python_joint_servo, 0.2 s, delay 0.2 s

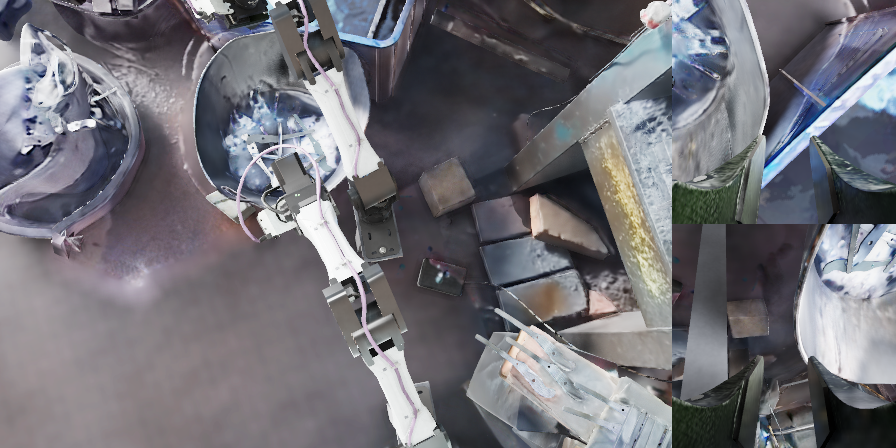R joints 106 147 112 -45 5 -92, -94 286 380, 4 21 -98, -31 93 18, 36. L joints 108 150 128 -61 -24 -90, -196 724 413, -42 -1 -91, -30 94 13, 36. Camera -121 0 1571, 3 19 -98, 98 -18 0
right.servo_j([1.850, 2.558, 1.955, -0.777, 0.095, -1.613])
right.gripper.move(0.036)
left.servo_j([1.877, 2.621, 2.241, -1.059, -0.415, -1.569])
left.gripper.move(0.036)

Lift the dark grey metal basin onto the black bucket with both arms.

right.servo_j([1.848, 2.536, 1.940, -0.743, 0.062, -1.645])
left.servo_j([1.879, 2.622, 2.248, -1.144, -0.404, -1.546])
